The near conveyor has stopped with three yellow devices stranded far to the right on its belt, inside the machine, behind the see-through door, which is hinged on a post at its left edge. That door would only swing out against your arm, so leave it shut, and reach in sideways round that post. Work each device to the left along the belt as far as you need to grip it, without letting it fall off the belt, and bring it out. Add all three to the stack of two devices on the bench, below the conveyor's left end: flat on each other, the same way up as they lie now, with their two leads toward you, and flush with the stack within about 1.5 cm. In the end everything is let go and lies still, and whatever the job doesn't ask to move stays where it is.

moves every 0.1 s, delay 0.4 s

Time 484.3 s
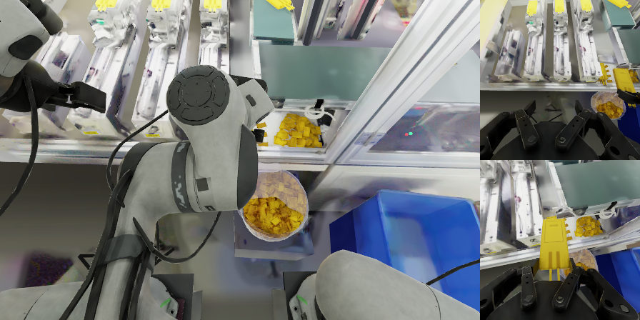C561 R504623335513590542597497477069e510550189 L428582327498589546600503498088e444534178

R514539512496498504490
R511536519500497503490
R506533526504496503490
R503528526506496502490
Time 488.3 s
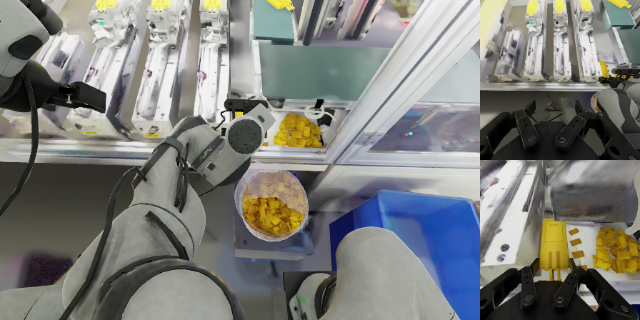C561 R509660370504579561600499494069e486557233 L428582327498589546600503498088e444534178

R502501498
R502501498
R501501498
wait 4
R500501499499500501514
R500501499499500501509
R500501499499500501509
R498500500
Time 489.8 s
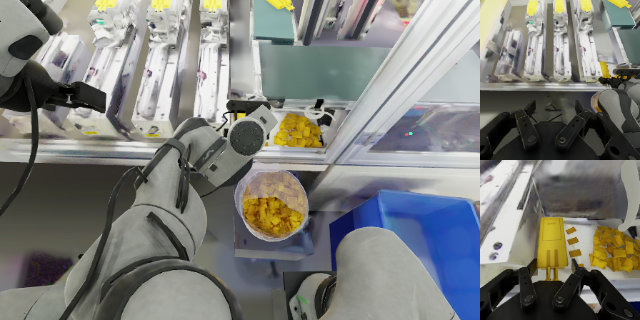C561 R511660369505580560600498493078e486557233 L428582327498589546600503498088e444534178

R494452465499500502511
R496449462499501502511
R502450467499503503509e547444467
R507453473499504503500e544454469
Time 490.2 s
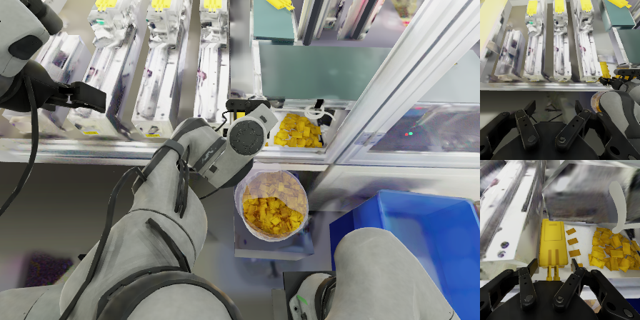C561 R510655367505579561600497495078e489553228 L428582327498589546600503498088e444534178

R518451487500507503500
R527447498501509502500
R537446510501513502500
R543447518500516502500
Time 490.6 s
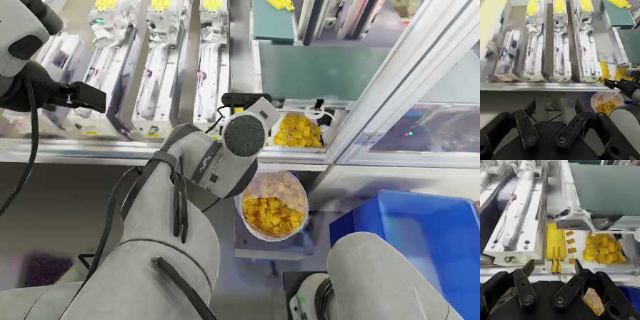C561 R510640359505579561600497495089e497542218 L428582327498589546600503498088e444534178

R544455523500518501500
R542462525500519500500
R539468526501519499500
R527476521501515499500
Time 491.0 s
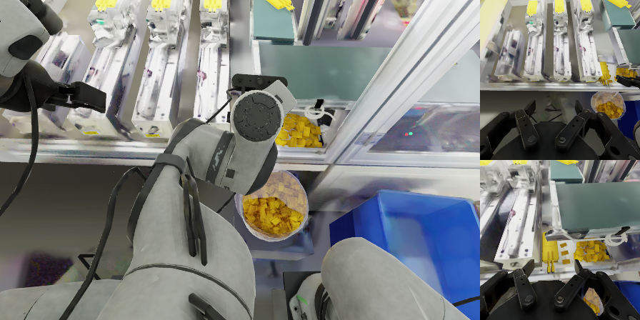C561 R519625360510579561599499485089e503537213 L428582327498589546600503498088e444534178

R527478523500515498500
R529478525500516499500
R533476529500518499500
R538476532500519499500
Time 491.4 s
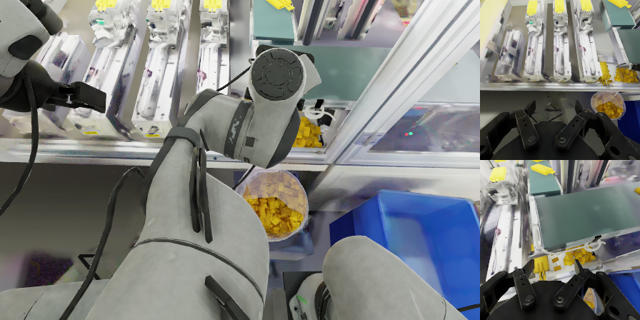C561 R532616367519579558595500468089e499540217 L428582327498589546600503498088e444534178

R540477532499520499500
R541477532499520499500
R529482525500515499500
R529484524500515499500
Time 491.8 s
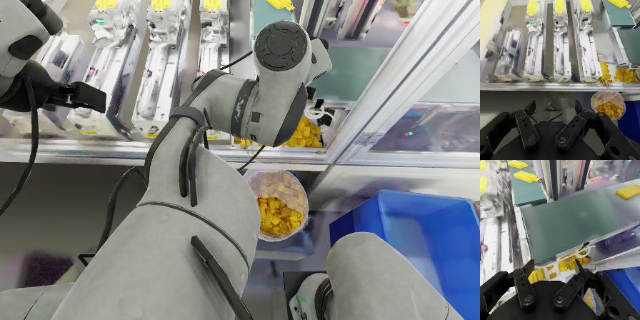C561 R541611373528580554589500454089e495543225 L428582327498589546600503498088e444534178

R531486523500516499500
R536487525500517499500
R529489522500514498500
R533491522500514498500
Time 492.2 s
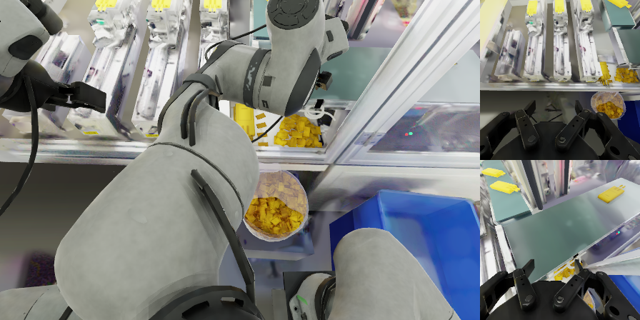C561 R551608379534580549582500443089e492545235 L428582327498589546600503498088e444534178

R535492522500515498500
R540493524500516498500
R531493520500513498500
R534495521500513498500
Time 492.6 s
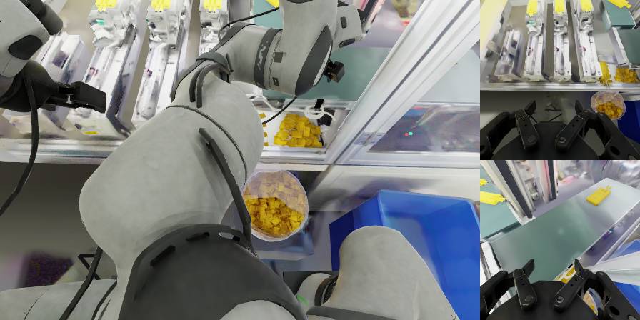C561 R561605384540581544574500432089e491547245 L428582327498589546600503498088e444534178

R536495521500513498500
R541496522500515498500
R533496519500512498500
R535496519500512498500
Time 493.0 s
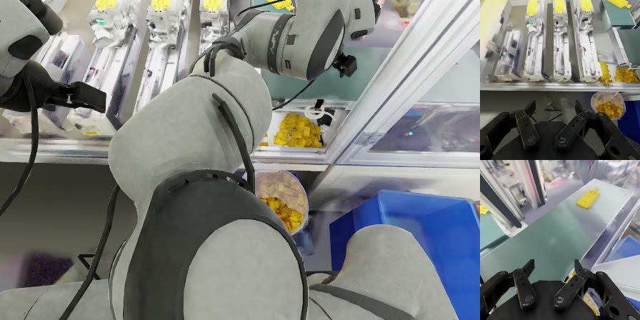C561 R573605389545581538564500423089e492548257 L428582327498589546600503498088e444534178

R537497519500513498500
R541497520500514498500
R533497518500511497500
R535497519500511497500
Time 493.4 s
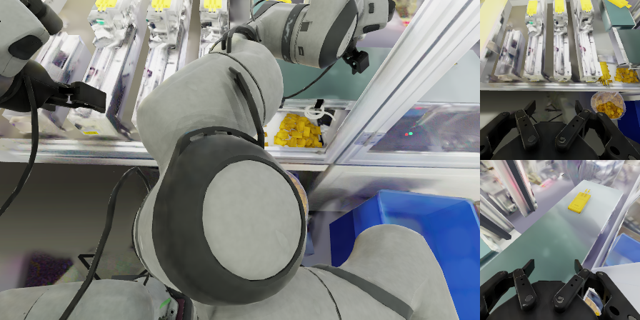C561 R582606393548581533556500417089e494550266 L428582327498589546600503498088e444534178

R537497519500512497500
R541497521500514498500
R534497518500511498500
R536497519500511498500
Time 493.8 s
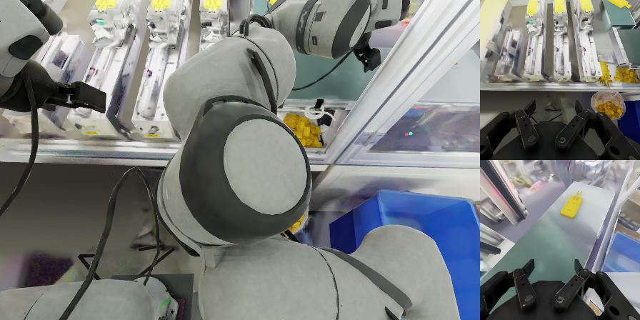C561 R593607396551581528548500412089e498552276 L428582327498589546600503498088e444534178

R538497520501512497500
R542497522501514497500
R533496519500511497500
R536496520500511497500
